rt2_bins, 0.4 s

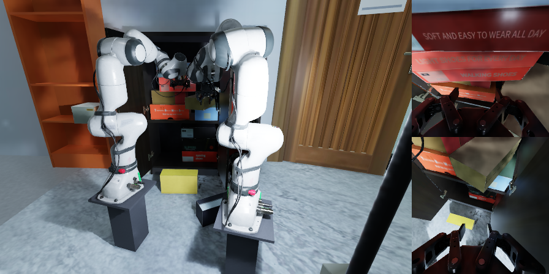R 505 20 713, 45 21 -87, 50 -87 4, 57. L 685 276 781, 71 33 -62, 39 -92 -4, 88. Camera -730 -333 921, 91 26 -33, 27 -96 1

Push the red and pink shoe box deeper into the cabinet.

0 129 128 128 128 128 129 95 146 142 130 131 119 122 6
